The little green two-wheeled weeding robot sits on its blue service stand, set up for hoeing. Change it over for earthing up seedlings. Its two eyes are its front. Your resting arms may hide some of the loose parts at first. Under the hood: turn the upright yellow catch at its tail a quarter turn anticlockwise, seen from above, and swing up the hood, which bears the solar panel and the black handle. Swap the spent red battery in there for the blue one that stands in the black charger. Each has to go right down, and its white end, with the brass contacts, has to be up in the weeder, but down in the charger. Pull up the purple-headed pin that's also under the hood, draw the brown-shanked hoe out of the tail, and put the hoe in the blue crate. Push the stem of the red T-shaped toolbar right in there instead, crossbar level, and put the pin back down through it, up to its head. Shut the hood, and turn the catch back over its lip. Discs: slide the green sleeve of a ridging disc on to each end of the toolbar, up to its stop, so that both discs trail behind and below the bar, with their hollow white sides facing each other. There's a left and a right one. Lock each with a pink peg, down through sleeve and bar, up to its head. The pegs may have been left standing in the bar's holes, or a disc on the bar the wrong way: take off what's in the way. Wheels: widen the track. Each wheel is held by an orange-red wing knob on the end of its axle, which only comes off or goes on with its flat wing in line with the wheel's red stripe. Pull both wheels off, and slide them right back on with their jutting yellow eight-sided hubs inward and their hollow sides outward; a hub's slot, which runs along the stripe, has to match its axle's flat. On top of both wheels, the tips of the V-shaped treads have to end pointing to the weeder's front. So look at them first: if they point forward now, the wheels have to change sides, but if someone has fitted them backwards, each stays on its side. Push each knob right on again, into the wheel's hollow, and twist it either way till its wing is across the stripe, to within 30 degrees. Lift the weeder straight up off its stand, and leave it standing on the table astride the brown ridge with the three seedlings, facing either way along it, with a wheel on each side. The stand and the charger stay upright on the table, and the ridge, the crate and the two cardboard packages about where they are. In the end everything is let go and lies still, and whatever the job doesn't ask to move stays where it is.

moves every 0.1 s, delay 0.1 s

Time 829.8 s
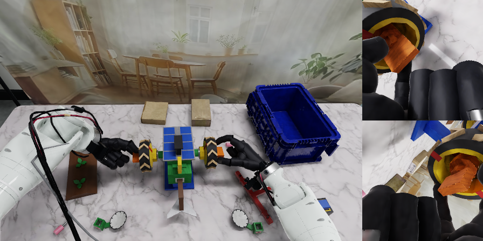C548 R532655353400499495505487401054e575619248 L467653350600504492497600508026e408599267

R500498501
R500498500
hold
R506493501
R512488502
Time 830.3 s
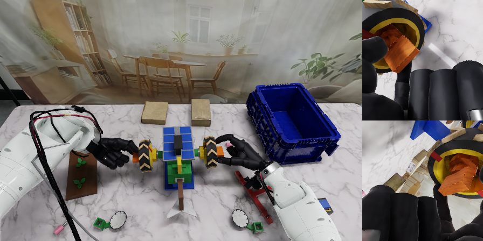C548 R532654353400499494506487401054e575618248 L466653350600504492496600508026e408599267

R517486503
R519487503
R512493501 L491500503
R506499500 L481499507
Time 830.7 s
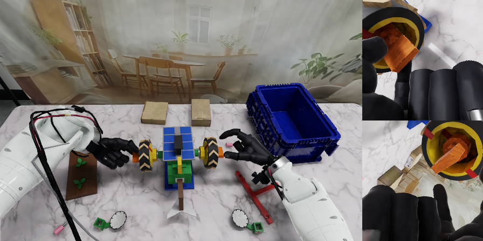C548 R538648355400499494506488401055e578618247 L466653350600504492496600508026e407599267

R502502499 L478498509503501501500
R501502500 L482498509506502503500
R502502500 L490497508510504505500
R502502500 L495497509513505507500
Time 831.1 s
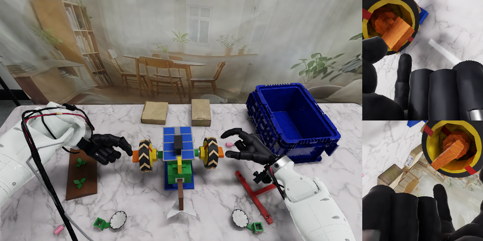C548 R538648355400499494506488401055e578618247 L458652354599510489492598517026e406597268

R501502500 L499496508515506507500
L500497506515506507500
L500497506515506507500
Re505498501 L501496506515507508500
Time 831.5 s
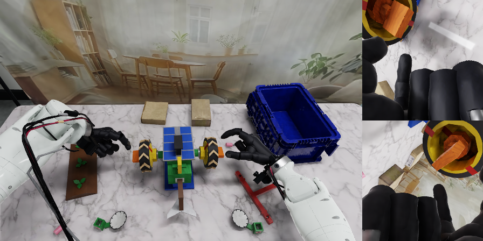C548 R538649355400499494506487401055e579618247 L457651358596524485483591539026e404597266

Re506498501 L501496506515506508500
L501497506515506507500
L501498505515507507500
L501498505514507507500
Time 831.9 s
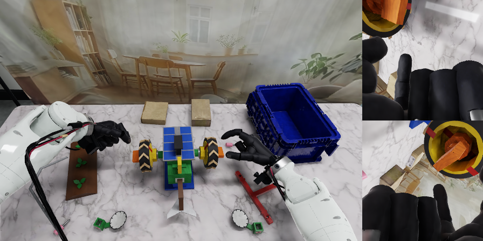C548 R538649354400499494506487401055e580617247 L457649361591539484478577560026e402597264

L501496505514506507500
L501496505515506507500
L502495504514507506500
L502496502512506505500
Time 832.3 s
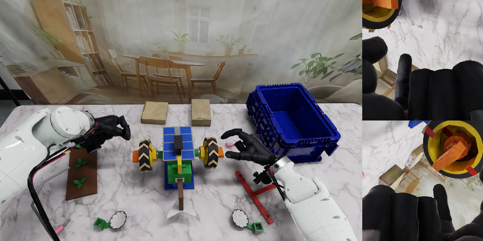C548 R538649354400499494506487401055e580617247 L457647364584552485477560577026e400597262

L501497502509504504500
L501497501508504503496
L502496501509505503500
L502496501509505503500
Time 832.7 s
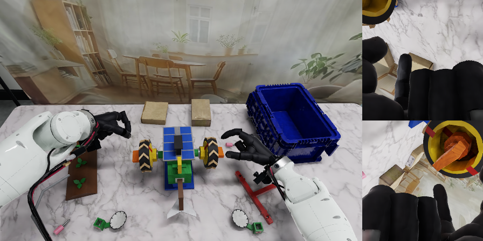C548 R538649354400499494506487401055e580617247 L457644366580558488479547586026e399597260

L502498500505503502500
hold
hold
hold
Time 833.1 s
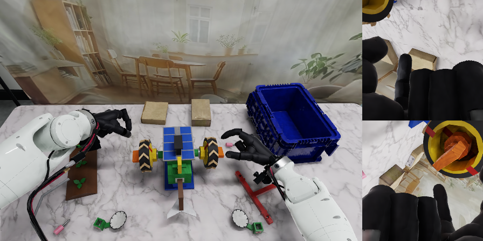C548 R538649354400499494506487401055e580617247 L458644366579560489480542588026e398596259

hold
L501496501506504502500
L502490503513507504500
L503486502515508504500
L504485500514509503500
L505482500513510502500
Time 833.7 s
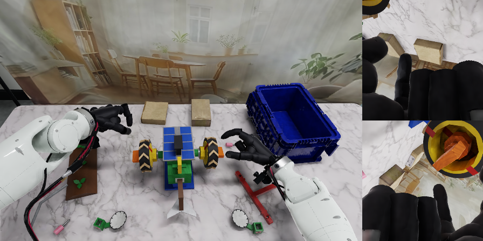C548 R538649354400499494506487401055e580617247 L459638367575566493489523597026e396596258

L505480500513510502500
L506477498514510501500
L507475497514511500500
L509477494513513500500
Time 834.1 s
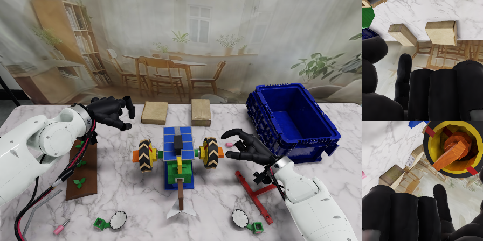C548 R538649354400499494506487401055e580617247 L462629366572569495505503600026e394594257

L510478493512513501500
L511481492511513501500
L512484490511513501500
L513489488511514502500
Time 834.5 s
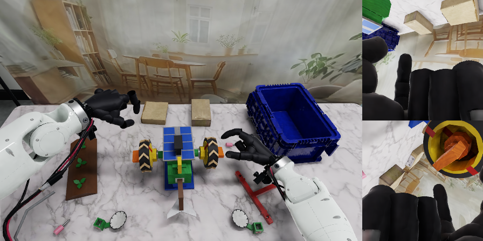C548 R538649354400499494506487401055e580617247 L467622362570571493524486596026e393593257

L514492486510514503500
L515494485509514503500
L516495484509514502500
L518497483509515503500
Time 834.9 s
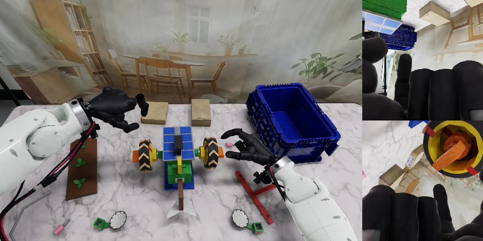C548 R538649354400499494506487401055e580617247 L473619356565575489545474586026e394592258

Re505498501 L518500482509515503500
Re505498501 L519501481509515503500
L520502480508515504500
L521503479508515504500
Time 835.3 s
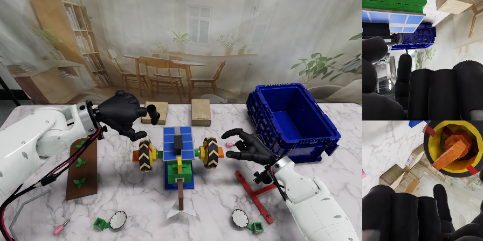C548 R538649354400499494506487401055e581617247 L481620347557581485564468570026e395592260

L521503478508516504500
L522503477508516504500
L522502479508515504500
L513501487505509502500
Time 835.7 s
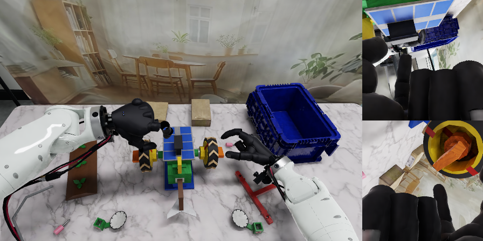C548 R538649354400499494506487401055e581617247 L489622338548586483580465549026e397592263

L512500489504508501500
L513502487505510502500e501491510
L514502487505510502500e501489512
L506502494503505502500
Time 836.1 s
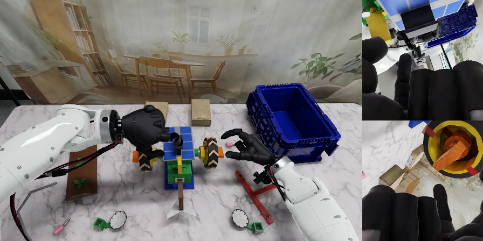C548 R538649354400499494506487401055e581617247 L494623333544588483586464536026e399591266

L505501495502504502500
L506501494503505502500
L508500493503505501500
L507500494502504501500e500491507
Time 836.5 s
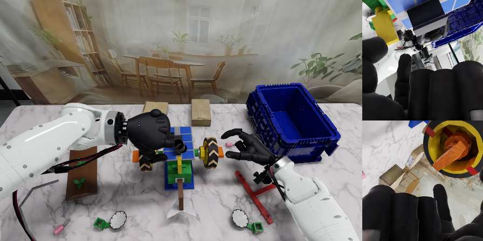C548 R538649354400499494506487401055e581617247 L496624331540590484589466530026e399589268

L506500494502504501500e499489508
L504500496503504501500
L505501496503504501500
L505500497502503501500
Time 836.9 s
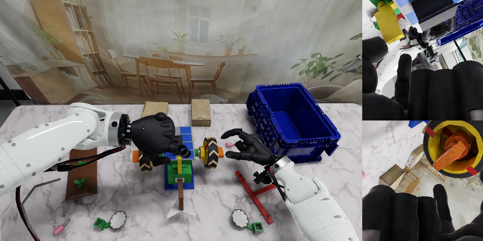C548 R538649354400499494506487401055e581617247 L498624328538591484591466524026e399587270

L503499499
Re504498501 Le499495502
Re504498501 Le498495502
hold
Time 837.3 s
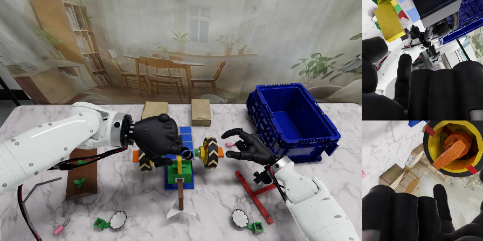C548 R538649355400499495505487401055e582616247 L499624328537591485592466522026e400587271

hold
hold
L502507501
L504514501499501500500
L504514500
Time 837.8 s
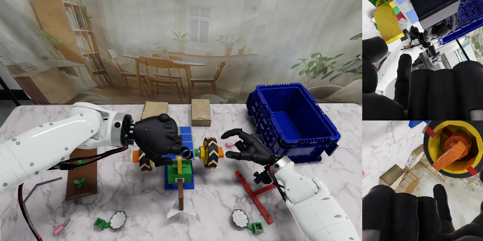C548 R538649354400499494506487401055e582616247 L500626328538591485591466522026e400587271

L504512500
L503510500
L504510499e503496506
L503508499e502494506
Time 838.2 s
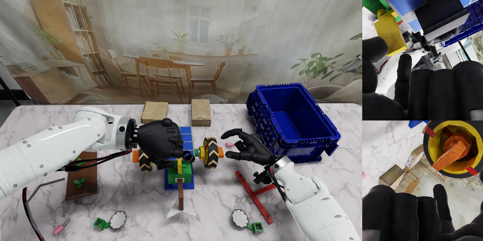C548 R538649354400499494506487401055e582616247 L501630328538591484591466522026e402587273

L501504500500501500486
L500501500500501500486
hold
hold
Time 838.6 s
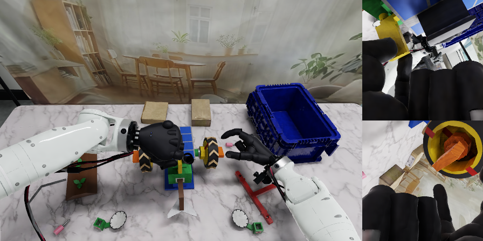C548 R538649354400499494506487401055e582616247 L501631329538591483592466521011e402586274

hold
hold
L500500500500500500490
L500500500500500500490
L500500500500500500494
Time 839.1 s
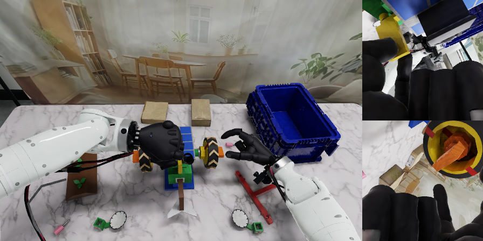C548 R538649354400499494506487401055e582616247 L501631328538591483592466521011e402586273

L500500500500500500494
L500500500500500500494
L501500500500492500494
L501500501500484500494
L499500499501481500494
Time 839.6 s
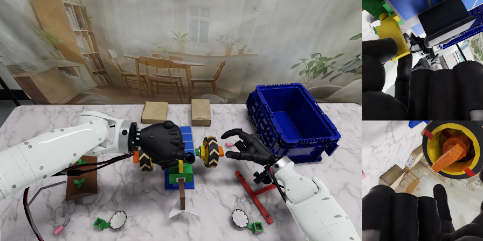C548 R538649354400499494506487401055e582616247 L502631329539591487589466531010e400587270

L499500499501481500494
L499500499500481500494
L499500500500480500494
L499500500500480500494
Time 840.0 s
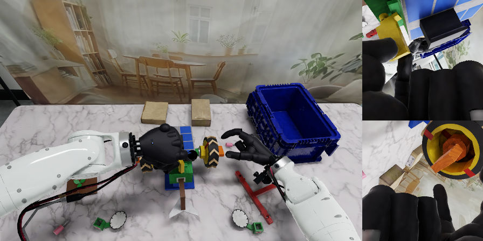C548 R538649354400499494506487401055e582616247 L502631329541591499577466554010e394589262

L499500500500481500494
L499500500500481500494
L499500500500480500494
L499500500500480500494
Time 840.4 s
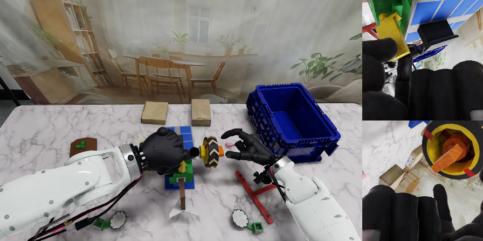C548 R538649354400499494506487401055e582616247 L502631329539591511558466574010e393592257

L499500500499481500494
L500500500499481500494e509518491
L500501500500481500494e513520493
L500500500500480499494
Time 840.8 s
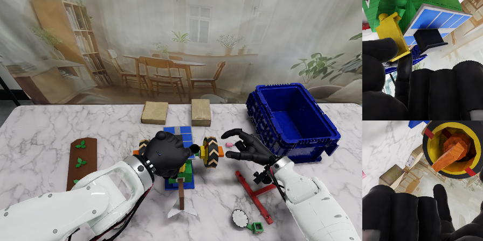C548 R538649354400499494506487401055e582616247 L502631330534591522536466587010e397598255

L500501500500481499494
L501501500499481499494
L501501500499481499494
L501501500499481499494
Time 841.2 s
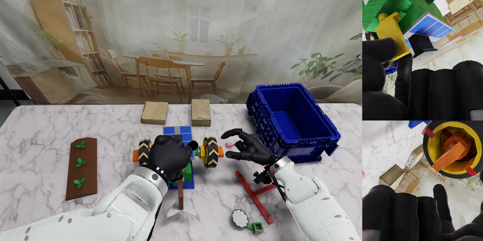C548 R538649354400499494506487401055e582616247 L502631330527591531510466593010e405605255

L502501500500481499494
L502501500500483500494e535527487
L503501500499485500494e536529478
L500501500499486498494
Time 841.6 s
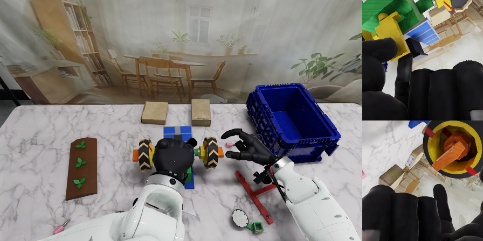C548 R538649354400499494506487401055e582616247 L502631331517591537486465593010e416613254

L501501500499488498494
L501501499499493499494e519512486
Le510508488
hold
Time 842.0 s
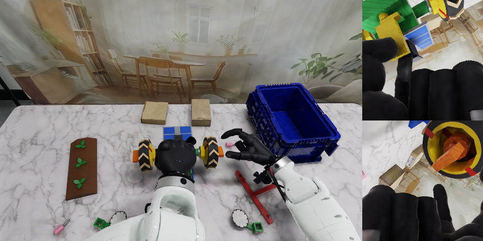C548 R538649354400499494506487401055e582616247 L502631331515591538476466591010e424618249

hold
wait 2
L499500500500500500519
L499501500500500500519
L500501500500500500510
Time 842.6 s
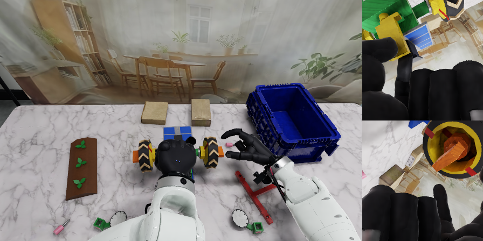C548 R538649354400499494506487401055e582616247 L502631330515591538476466591020e425618248

hold
hold
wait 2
L501487496
L502476492501501501500
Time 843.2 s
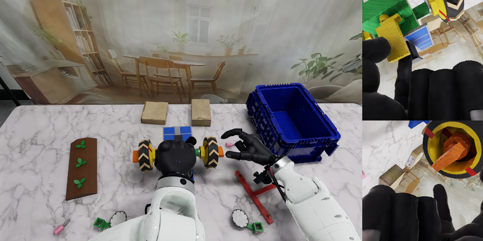C548 R538649354400499494506487401055e582616247 L501630330514591538476466591021e425618248

L503479492503506506513
L502489494504509510513e493499495
L500496495505511513520e488498496
L500500494505511513515
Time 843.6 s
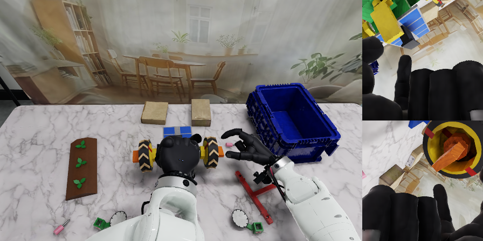C548 R538649354400499494506487401055e582616247 L503624328507591542491459591040e422618248

L499501495505511514519
L500499496506512514514
L500499497506512514520
L500500497506512514515
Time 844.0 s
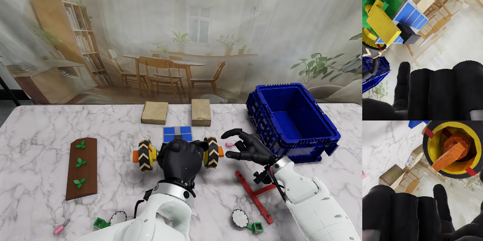C548 R538649354400499494506487401055e582616247 L502624326496587548514452587065e416614250

R495489497506499496496 L500500497506512514517
R490478495512498491500 L499500498506512514512
R487473493515497489494 L499500499507512513505
R487473493515497489500 L499500499507512513500
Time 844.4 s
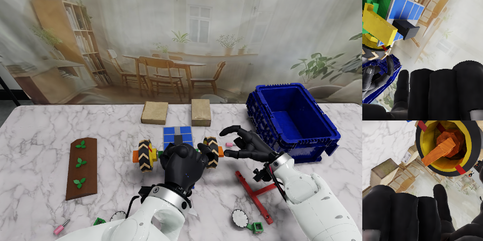C548 R535642353401511493507500400052e584616245 L503624326489581557538450578081e409610252

R488475494514497489494 L498500500507512513500
R488476494514496489500 L498499501507513513500
R488480494514495490494e511495499 L498499501507512513500
R488483494513494490500e511494502 L498500501507512513500
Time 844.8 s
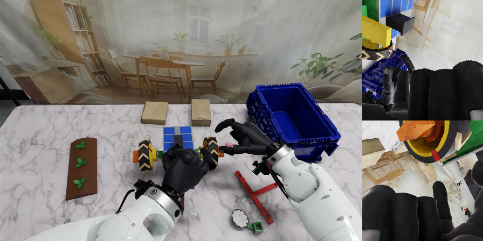C548 R531633351404527492514519403042e587615242 L502624326486573567560452564081e402604254

R486488493512493488500 L499500501507512513500
R486487494513493489500 L497500501507512514500
R487488495513492489500 L498499500506512514500
R488490495512492489500 L498499500506512514500
